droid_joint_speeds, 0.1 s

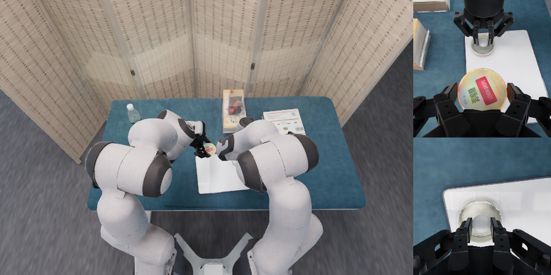R joints 37 19 -21 -141 18 158 44, 460 -137 45, 0 0 -100, -100 -3 0, 27. L joints -20 6 3 -140 -61 141 78, 457 29 147, 2 -57 -82, -100 -3 0, 70. Camera -151 2 1240, 52 3 -85, 3 -100 -1

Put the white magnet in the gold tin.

[-0.06, 0.07, 0.07, 0.02, 0.07, 0.06, -0.06, 0.82, 0.00, 0.00, 0.00, 0.00, 0.00, 0.00, 0.00, 0.35]
